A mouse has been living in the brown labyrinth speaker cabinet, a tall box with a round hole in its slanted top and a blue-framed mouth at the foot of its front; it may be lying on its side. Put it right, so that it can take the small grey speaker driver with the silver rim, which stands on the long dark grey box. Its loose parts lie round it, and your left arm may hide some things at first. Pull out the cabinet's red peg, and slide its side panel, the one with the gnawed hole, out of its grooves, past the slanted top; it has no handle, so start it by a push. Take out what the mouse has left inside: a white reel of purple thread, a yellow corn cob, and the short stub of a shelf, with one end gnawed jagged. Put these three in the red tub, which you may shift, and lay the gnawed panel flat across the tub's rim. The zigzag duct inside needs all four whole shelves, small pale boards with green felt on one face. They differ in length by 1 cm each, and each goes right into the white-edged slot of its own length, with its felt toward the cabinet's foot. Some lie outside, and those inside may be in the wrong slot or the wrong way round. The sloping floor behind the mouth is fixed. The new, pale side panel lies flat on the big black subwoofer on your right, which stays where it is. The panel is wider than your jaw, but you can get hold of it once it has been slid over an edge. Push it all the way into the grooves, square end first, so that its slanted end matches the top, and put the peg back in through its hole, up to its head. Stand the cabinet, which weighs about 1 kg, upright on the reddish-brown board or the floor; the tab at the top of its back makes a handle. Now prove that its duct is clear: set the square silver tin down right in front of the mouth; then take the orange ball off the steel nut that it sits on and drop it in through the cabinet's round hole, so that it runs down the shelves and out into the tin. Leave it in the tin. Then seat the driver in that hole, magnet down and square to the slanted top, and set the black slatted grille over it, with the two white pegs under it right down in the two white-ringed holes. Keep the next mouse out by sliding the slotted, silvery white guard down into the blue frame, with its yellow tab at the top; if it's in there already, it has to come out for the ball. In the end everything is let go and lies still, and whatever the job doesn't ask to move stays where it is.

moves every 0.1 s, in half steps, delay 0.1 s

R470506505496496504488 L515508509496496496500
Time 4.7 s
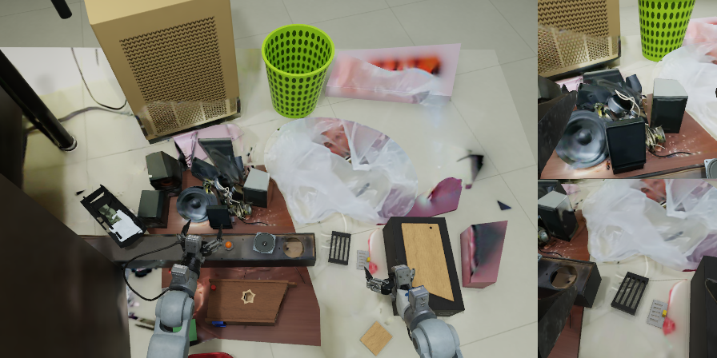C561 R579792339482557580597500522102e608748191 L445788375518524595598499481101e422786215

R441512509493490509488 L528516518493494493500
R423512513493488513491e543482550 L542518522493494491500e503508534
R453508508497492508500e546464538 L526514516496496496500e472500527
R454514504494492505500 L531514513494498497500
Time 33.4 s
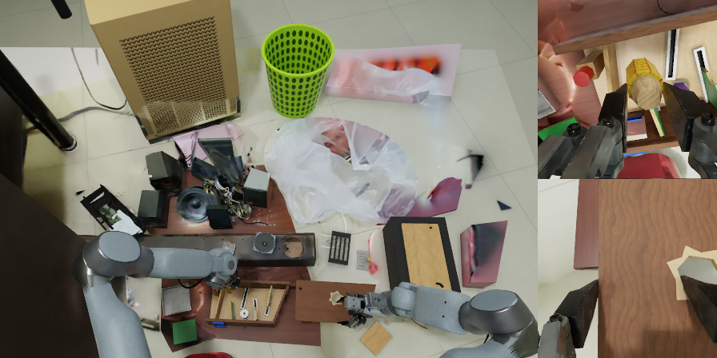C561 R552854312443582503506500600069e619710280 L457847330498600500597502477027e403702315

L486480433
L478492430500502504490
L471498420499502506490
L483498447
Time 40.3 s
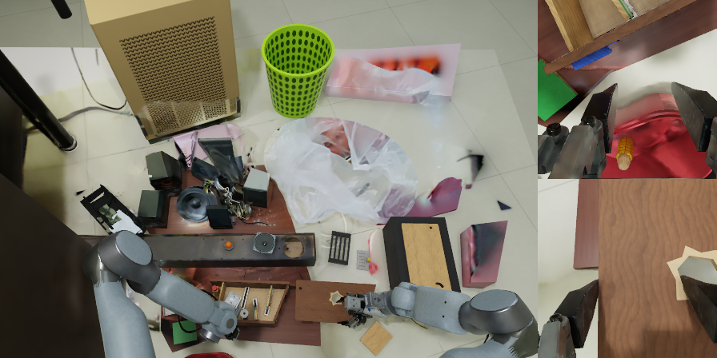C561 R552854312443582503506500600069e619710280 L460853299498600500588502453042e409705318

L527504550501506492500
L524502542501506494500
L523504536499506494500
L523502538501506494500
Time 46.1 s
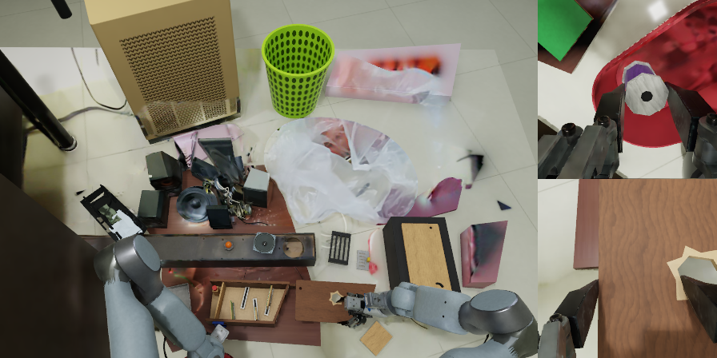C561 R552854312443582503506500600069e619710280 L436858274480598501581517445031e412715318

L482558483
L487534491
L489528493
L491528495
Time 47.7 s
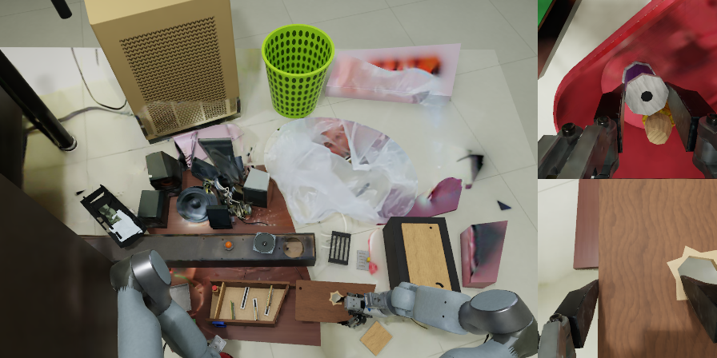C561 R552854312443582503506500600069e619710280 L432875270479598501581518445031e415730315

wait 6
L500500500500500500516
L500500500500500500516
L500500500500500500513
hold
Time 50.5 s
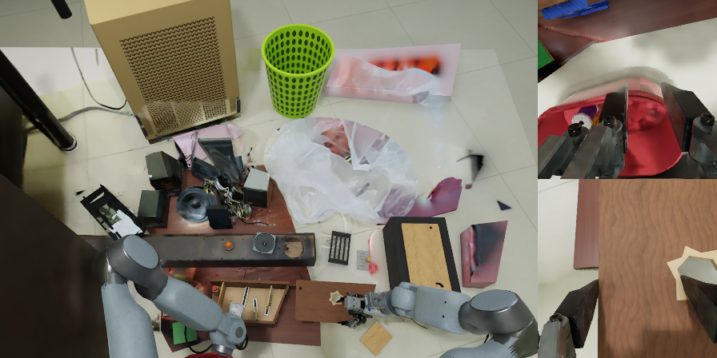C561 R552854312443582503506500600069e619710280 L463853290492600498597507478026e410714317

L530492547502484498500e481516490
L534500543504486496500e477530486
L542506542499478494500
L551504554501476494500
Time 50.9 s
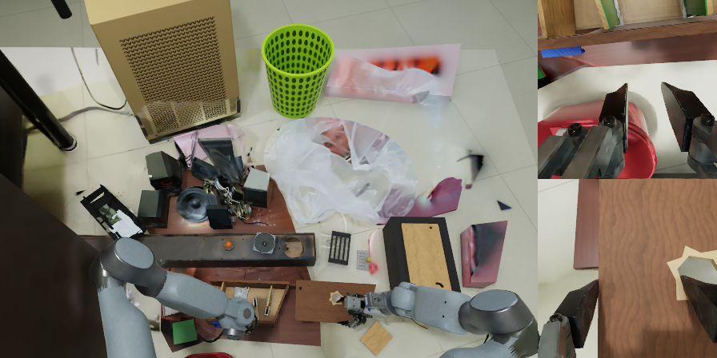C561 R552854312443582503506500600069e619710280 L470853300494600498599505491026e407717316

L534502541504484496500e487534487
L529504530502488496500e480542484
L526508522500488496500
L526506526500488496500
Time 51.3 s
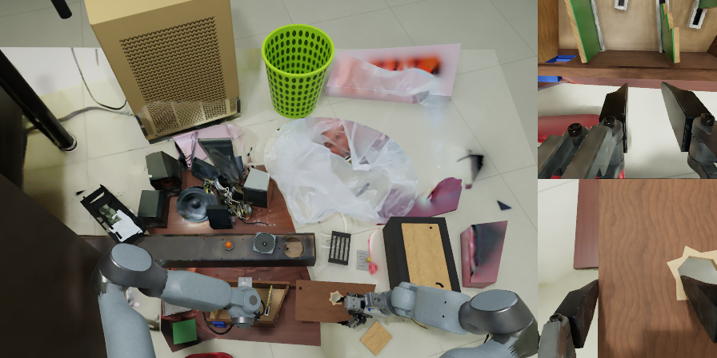C561 R552854312443582503506500600069e619710280 L476854308497600500600503501026e406723314

L522504520500490498500e491534487
L520502518502492498500e484538481
L515504511500492496500
L511502511500494498500
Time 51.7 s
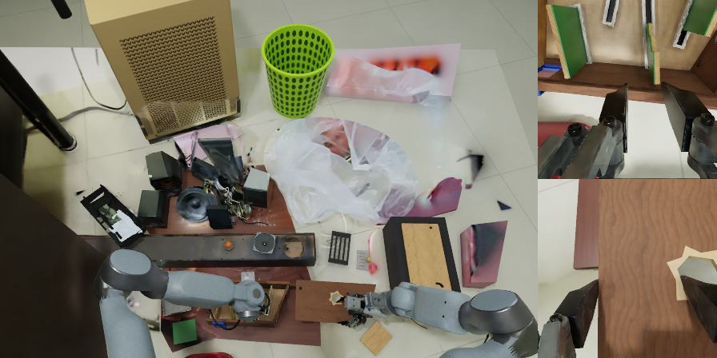C561 R552854312443582503506500600069e619710280 L479854311499600500600501507026e405728312

L511502511500494498500
L513502511e490532483
L513502509500494498500e488538479
L508502503498494498500
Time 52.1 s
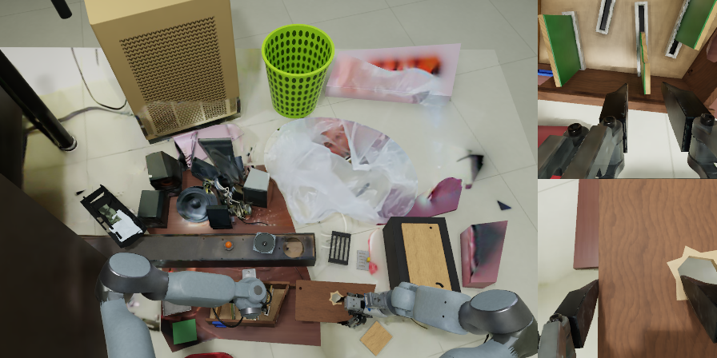C561 R552854312443582503506500600069e619710280 L481855313500600500599500510026e404731311

L504500502
hold
hold
hold
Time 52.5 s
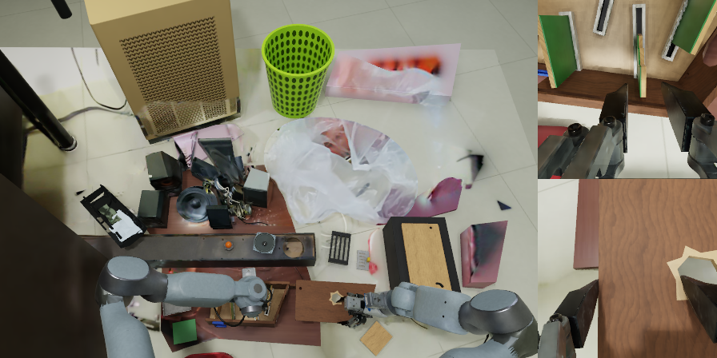C561 R552854312443582503506500600069e619710280 L481855314500600500599500511026e404734310

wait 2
L500524500
L500548502
L498564500
L496566498e513544485
L496540498500500502474e505532488
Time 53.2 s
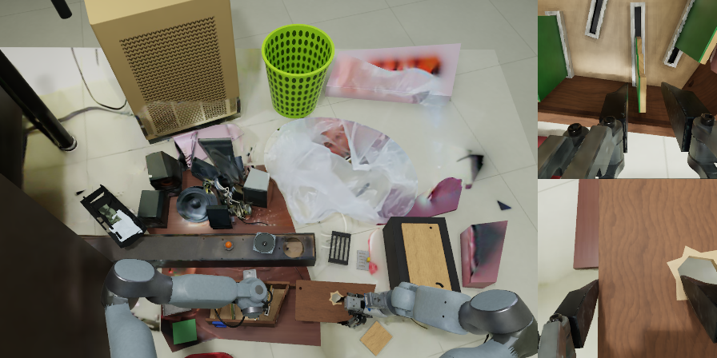C561 R552854312443582503506500600069e619710280 L481865314500600500599500511026e406738309

L500514498500500500474
L506500503502500498483
L502500502502500500495
L502500502502500500495
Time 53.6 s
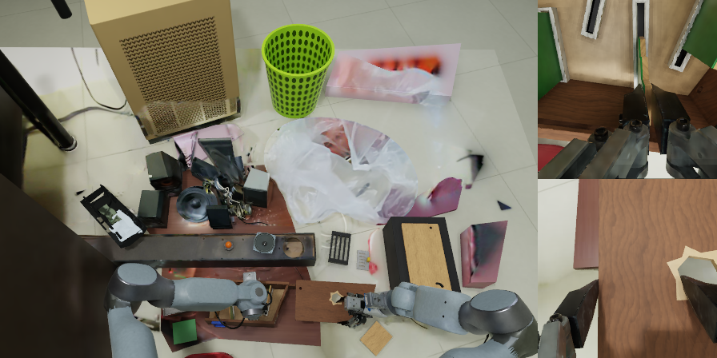C561 R552854312443582503506500600069e619710280 L481867314500600500599500512005e406741307

L502498502500500500495
L504450502
L504402502
L505374506
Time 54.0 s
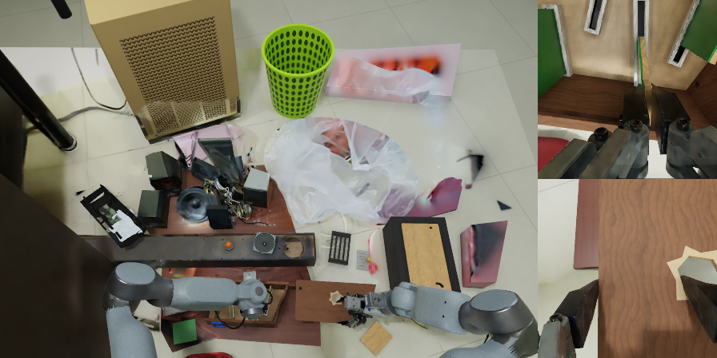C561 R552854312443582503506500600069e619710280 L480859314498600499599502512005e404737308

L506374501
L490414475502502502495
L474454454503500506495e473492486
L462478433499500510495e476504484
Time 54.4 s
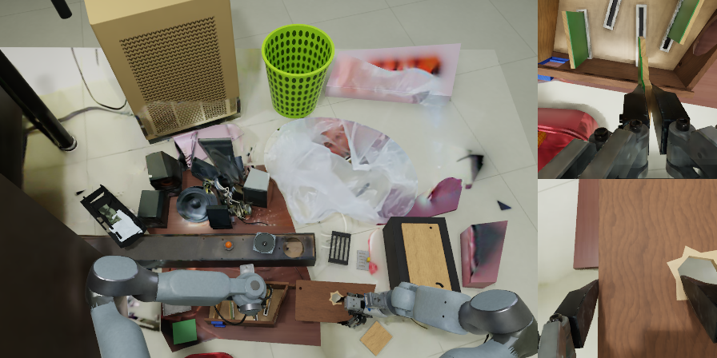C561 R552854312443582503506500600069e619710280 L477841310496600500599504512005e398729308

L480486456
L480492458501500506495
L463498449501500512495
L456500430497500514495
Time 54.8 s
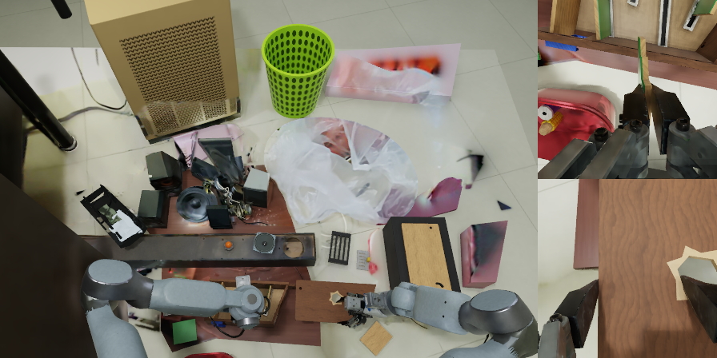C561 R552854312443582503506500600069e619710280 L472839301490599500599510514005e396730307

L469500451499500510495
L468500453499502512495e515488515
L459502447499502516495e528486522
L452500438498502520495
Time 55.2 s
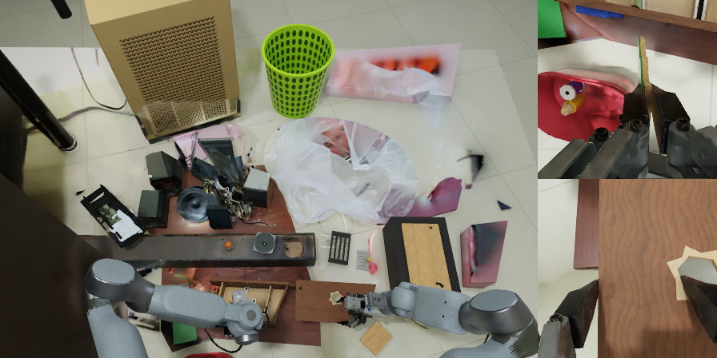C561 R552854312443582503506500600069e619710280 L464840291480598499597520514005e398730308

L466500455497502514495
L470506456501504508495
L460512451503504506495e513488511
L448516434499504508495e515486513
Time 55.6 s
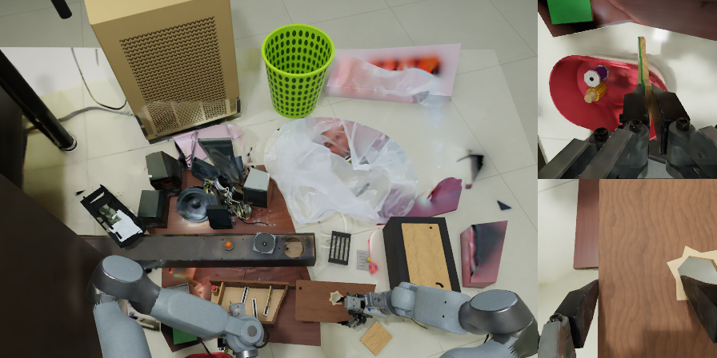C561 R552854312443582503506500600069e619710280 L457841281473596500595527513005e401729310

L460510459501504506495
L469524467
L471542464502502502495
L460550455e514524499
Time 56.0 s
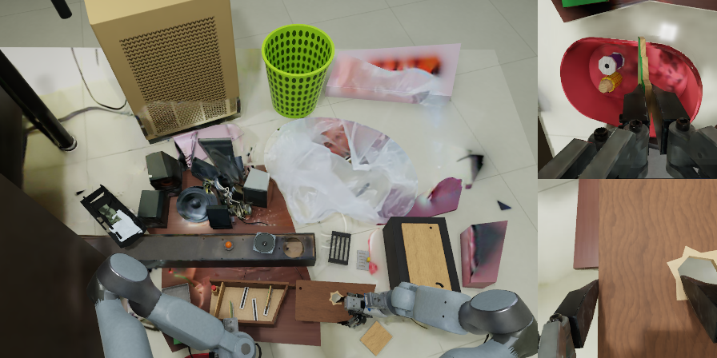C561 R552854312443582503506500600069e619710280 L450846274470595501595529512005e402730310

L471560466e520526500
L478562480
L485560487
L491536493
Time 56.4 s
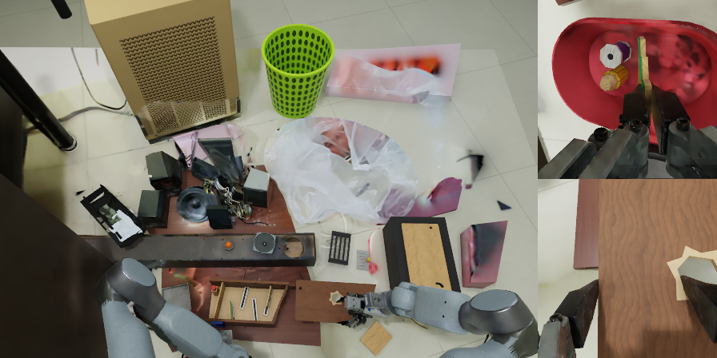C561 R552854312443582503506500600069e619710280 L446857269470595501595530512005e404735309

L493530495
L495532494
L493532493
L495526494
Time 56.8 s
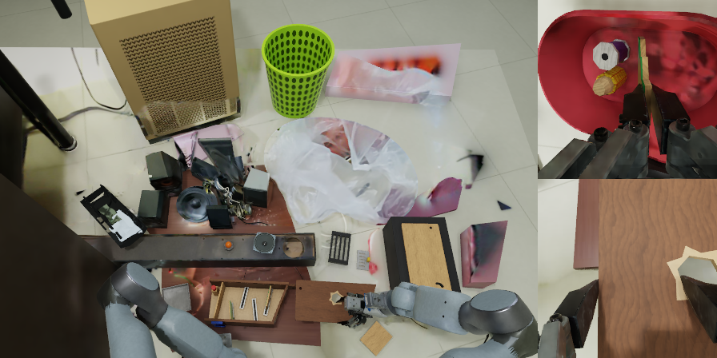C561 R552854312443582503506500600069e619710280 L445863268469595501595530512005e405739308

L498520496
L498516496
L498516496e493518487
L498516498e491518485
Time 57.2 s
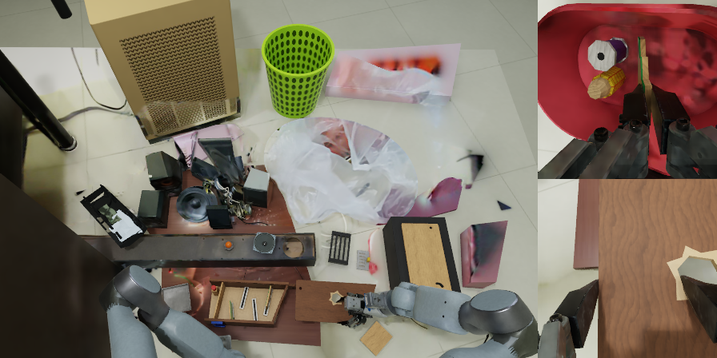C561 R552854312443582503506500600069e619710280 L444866267470595501595530511005e405742306

L496516496
L498512500
L500506500
hold
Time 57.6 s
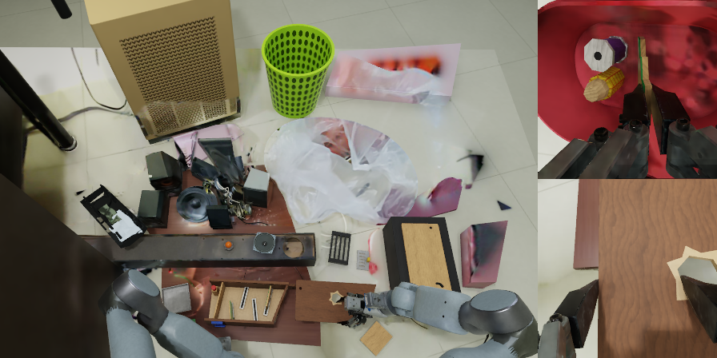C561 R552854312443582503506500600069e619710280 L443868267469595501594531512006e404744305

hold
hold
L502500502500500500521
L502500502500500500521
L502500500500500500518
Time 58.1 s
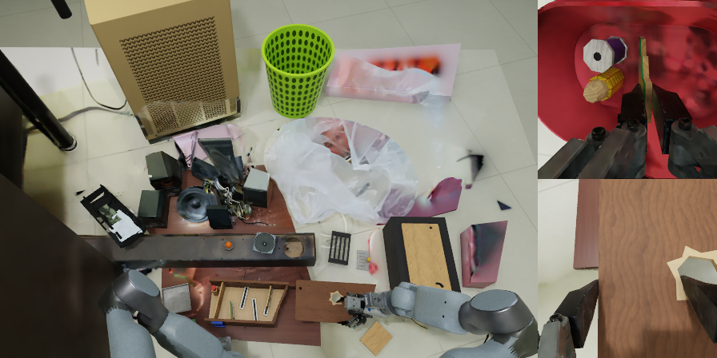C561 R552854312443582503506500600069e619710280 L444869267469595501595530512020e404744305

L500500500500500500506
hold
hold
hold
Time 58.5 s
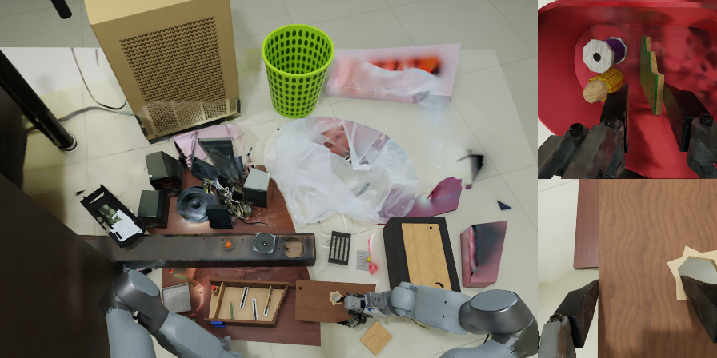C561 R552854312443582503506500600069e619710280 L444869267469595501595530512025e404743305

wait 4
L505472508
L510444517
L516428523
L531448535498504496500
L544468548495506492500
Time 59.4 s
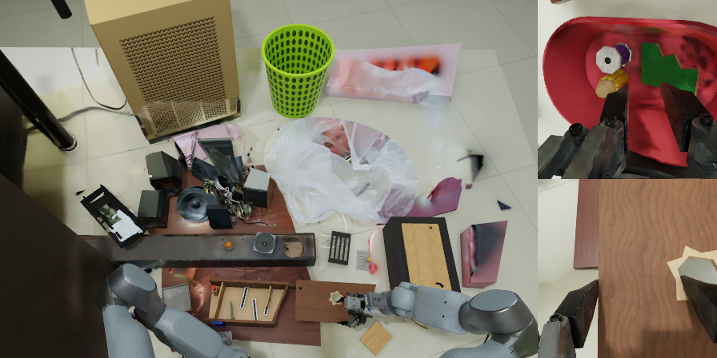C561 R552854312443582503506500600069e619710280 L446858271469595500595530510025e404737308

L547480558495506492500
L550486560495506492500
L552490562495506490500
L552490564495506490500
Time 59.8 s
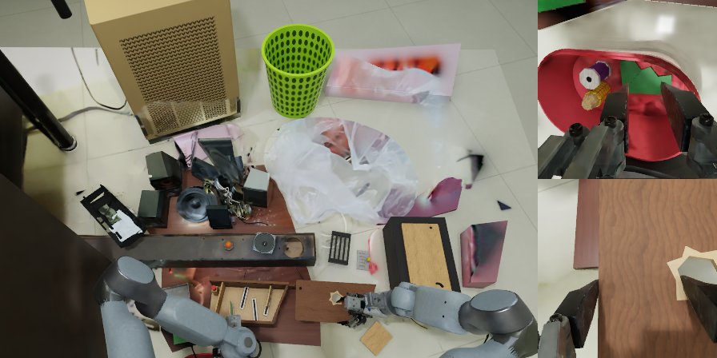C561 R552854312443582503506500600069e619710280 L456855281475597497597525504025e404732310

L550490564497506492500
L552490564497506492500
L552490562497506492500
L552490566499506492500
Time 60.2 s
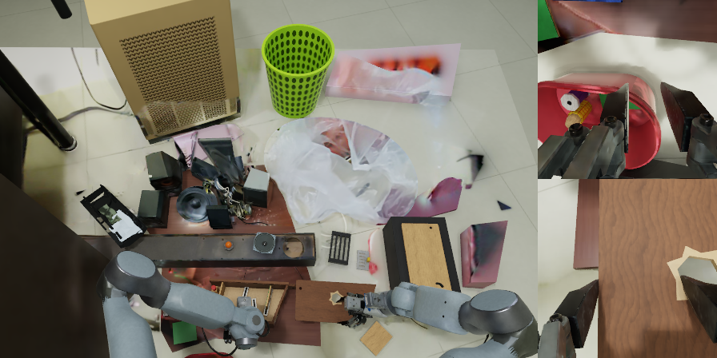C561 R552854312443582503506500600069e619710280 L466853292480598494598520499025e407730313

L552488564501506492500e510506501
L552488562501508492500e508512499
L549494558499508492500
L548498560501508494500
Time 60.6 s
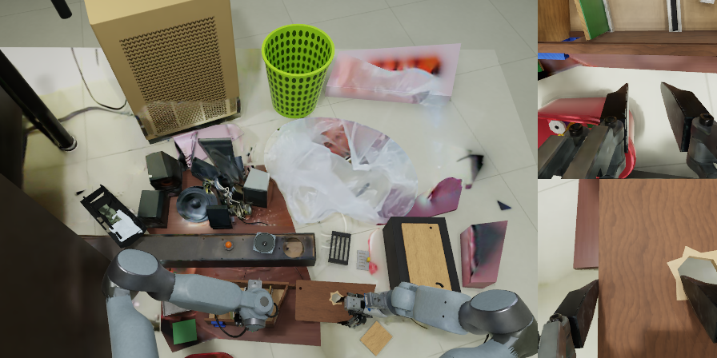C561 R552854312443582503506500600069e619710280 L476851304485599495599515492025e410730314

L548498562501506494500
R484498475500494500490 L548504564501508490500e514514501
R467494449498488502490 L544510566503510488500e508522495
R456490432496486502490 L542516563503510488500
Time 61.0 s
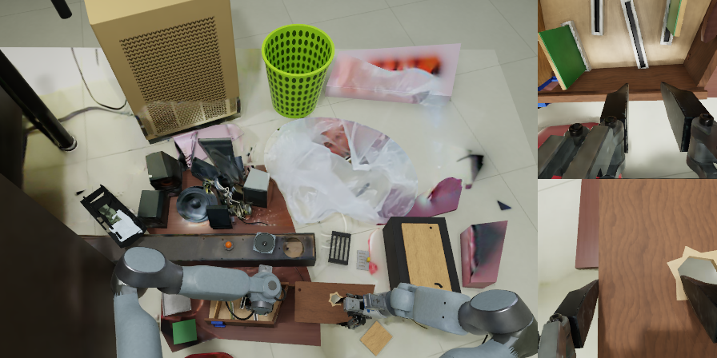C561 R549854308443582501502500600069e619710280 L485852316491600497599508486025e414731315

R454492436496486502490 L540520561505510490500
R450490438496486502490 L540522563505512490500
R449492440498484502490e502508496 L536524561503512490500
R441494447498488502490e502514496 L520514540501506494500e510516497
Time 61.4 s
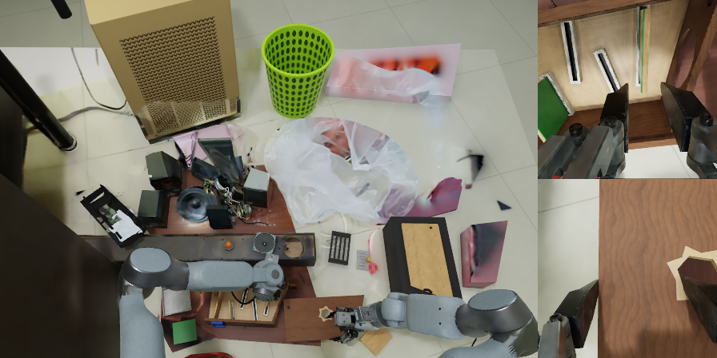C561 R541853296443582494491502600069e618711280 L493856327500600499597500477025e417733315

R434494454 L505506516e499516494
R430496456500496504490
R426496458500496504490
R426498460500496504490 L496500502
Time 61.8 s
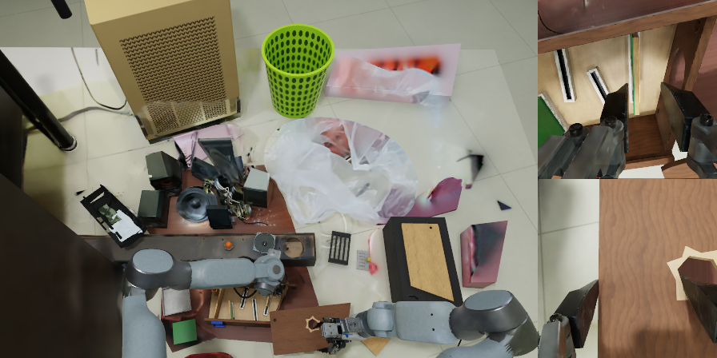C561 R529853289442581492489501599069e617714281 L495857329501600500597499476025e418735315

R424498463e487532511 L494500503
R427498464500496504490e485536509
R423498465
R423498467
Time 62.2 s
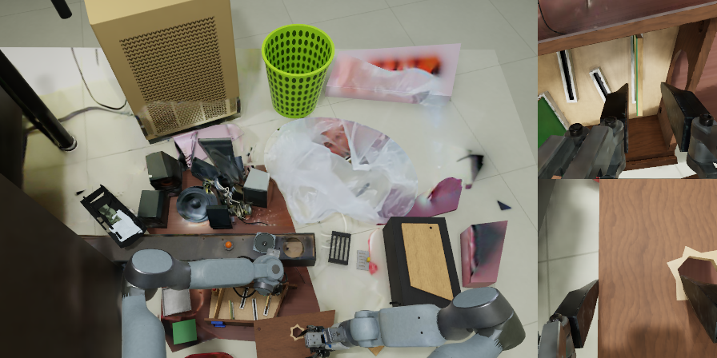C561 R515853283441580492487500599069e613720285 L494857329500600500597500477025e417735314

R425498465498496502490
R425498467
R425498471500496502490e471542515 Le497510494
R425498469e471546513 Le497510494
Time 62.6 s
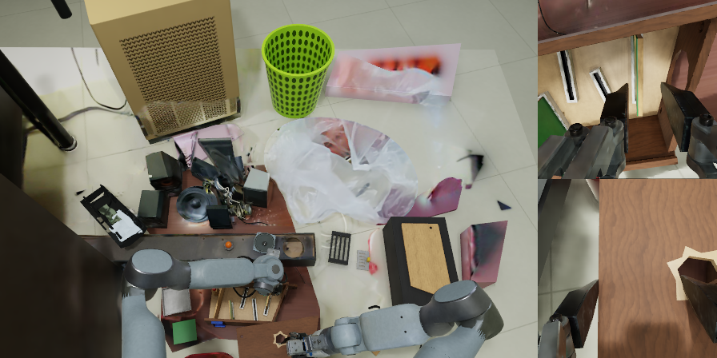C561 R501853278441580491485500599069e607727290 L494857330500600500597500476025e417735314

R423498469500496500490
R421498469
R423496471500496500490
R425498471500496500490
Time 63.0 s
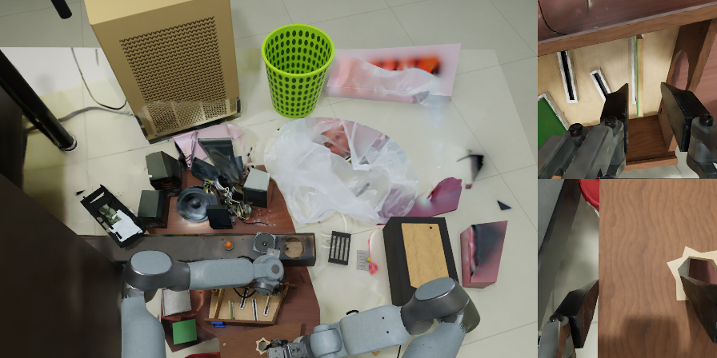C561 R486854273442581490483499598069e599735294 L494857329500600500597500477025e417736314

R423498471498496500490e457548508
R425498473498496500490e456550504
R425500475500496500490
R426500477
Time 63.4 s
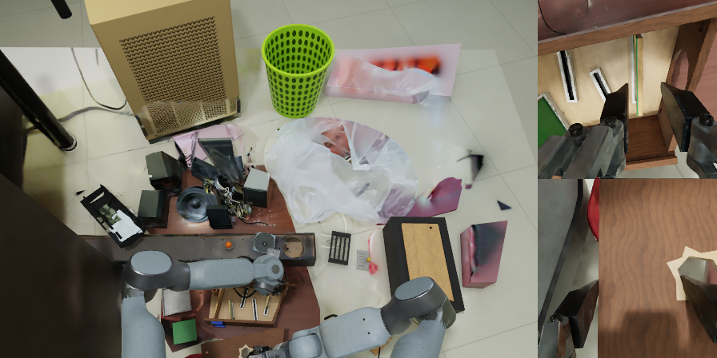C561 R472853268443582489479499598069e589744297 L494857329500600500597500476025e417736314

R425502475500496500490
R427504474
R428502476500496500490
R457502486
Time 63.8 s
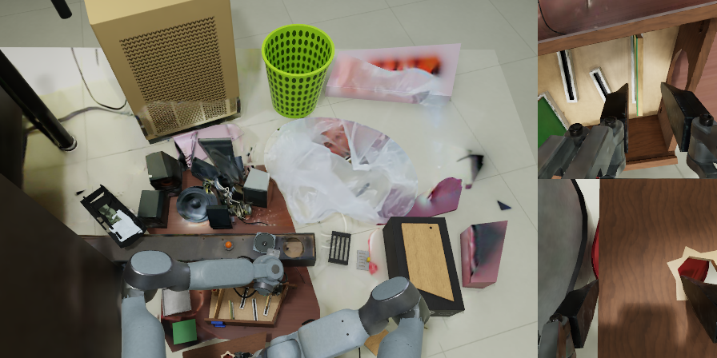C561 R457854263444582487477499597069e577751298 L494857329500600500597500476025e417736314

R463510491
R465522491
R459522486
R475516490e466512503
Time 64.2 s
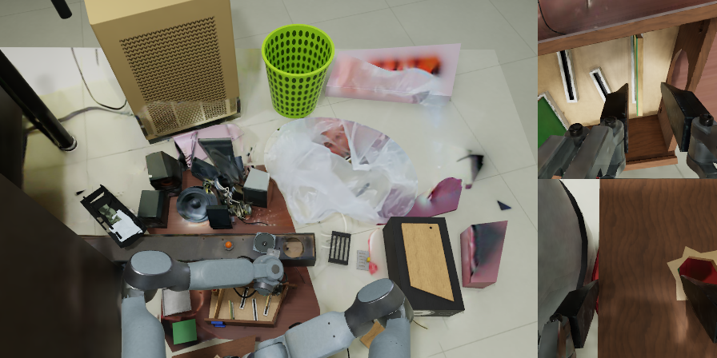C561 R450857261444582487476499597069e570755299 L494857329500600500597500476025e417736314

R482516496e472508502
R486516497
R488518497
R487514493
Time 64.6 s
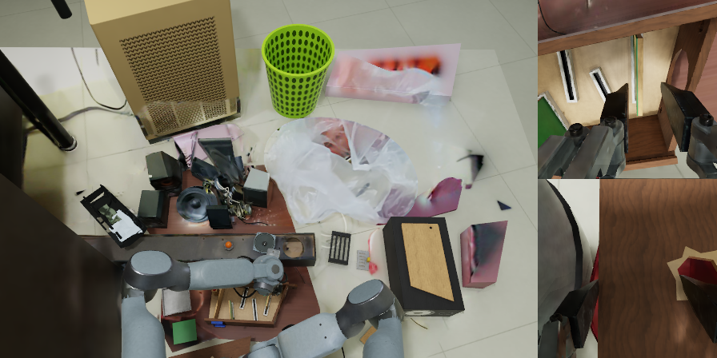C561 R447860260444582487477499597069e565757298 L494857329500600500597500476025e417736314

R489512493
R490512495
R490512495
R491510495
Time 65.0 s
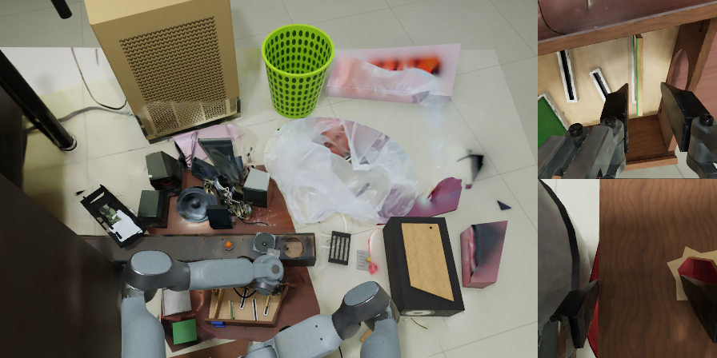C561 R445862260444582487477499597069e563758298 L494857329500600500597500476025e417736314

R495506494
R497502494
R500500496
hold
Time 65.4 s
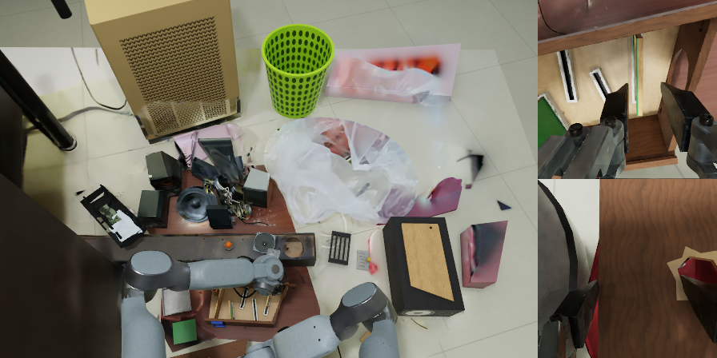C561 R444862260444582487477499597069e562759297 L494857329500600500597500476025e418734315

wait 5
Le513476513
Le526452526
Le537440531
L496500504e541440529
L494500505e544440524
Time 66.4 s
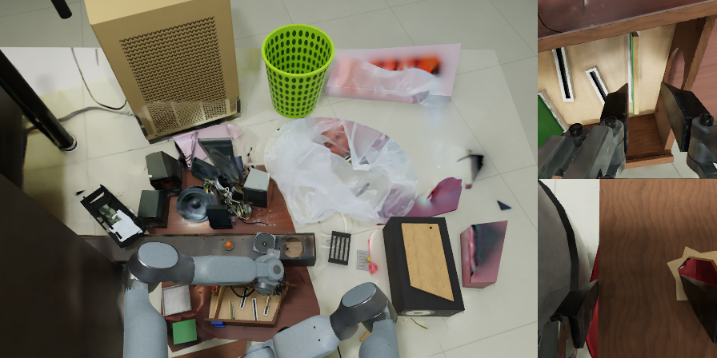C561 R444862259444582487477499597069e562759297 L495857329501600499597499477025e423726319

L494500505e548442522
L493500507e550444518
L493500507e541458512
L493500507
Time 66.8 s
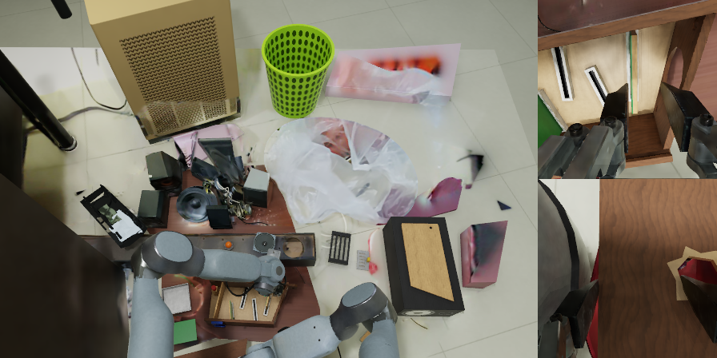C561 R444862259444582487476499597069e562759297 L495857329501600499597499477025e430717322

L494500505
hold
hold
hold
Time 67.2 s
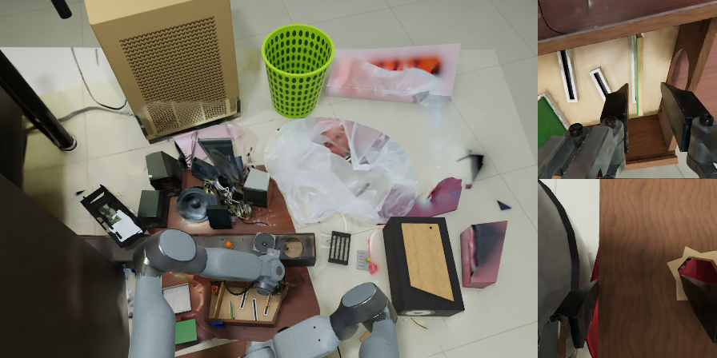C561 R444862259444582487476499597069e562759297 L494857329500600500597500476025e432716323

hold
R500500500500500498514 L500524498
R500500500500500498514 L498550498
R498500500500500500512 L492566497e491574485
R498500500500500500505 L490566499e480580480
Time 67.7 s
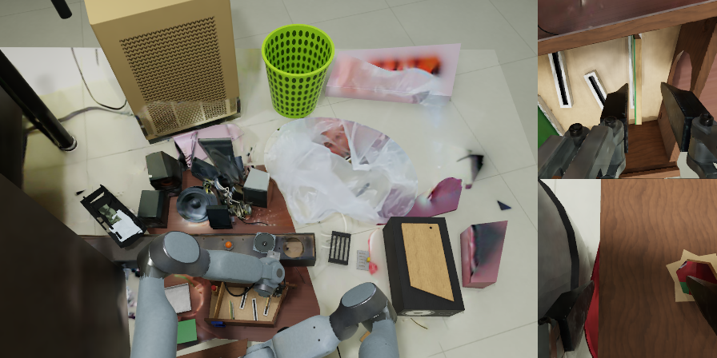C561 R444862260444582487477499597080e562759297 L494864329500600500597500475025e433720322

L498540496500498500474
L500512500500498500474
R502500496 L501498506500500500484
R502500496 L501498506500500500495
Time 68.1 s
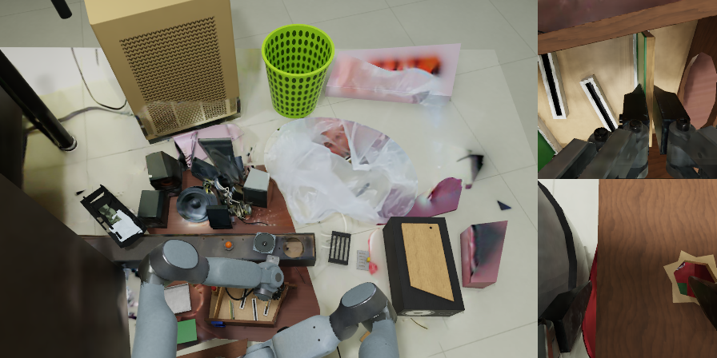C561 R444862260444582487477499597081e562759297 L493869328500600500597500476006e431728320

L501498506500500500495
L502500504500498500495
R516476501498502500460 L502500504
R531450507496502500460
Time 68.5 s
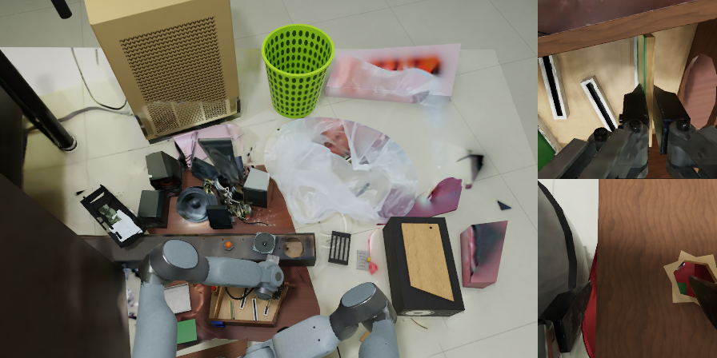C561 R445861259444582487477500597072e564758298 L493869328500600499597500476006e430729319

R531442515496504502460 Le473528488
R533456531491514507477e568476494 Le466536483
R541472532481524512489
R546484538479528510500 L490472501502500498495
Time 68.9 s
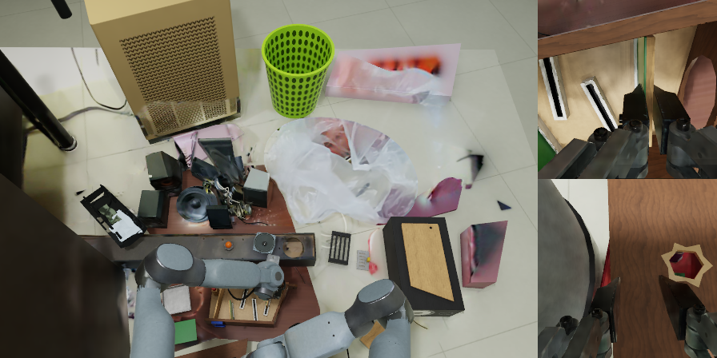C561 R452852262439578484485508599031e575754297 L493869329499600500597500476006e426731318

R543488534481526510500 L478442500e443478495
R530490525487518507500 L478440504e441482493
R533494527487518507500 L466468499506500497495
R533488527485522509500 L445488495508502497495
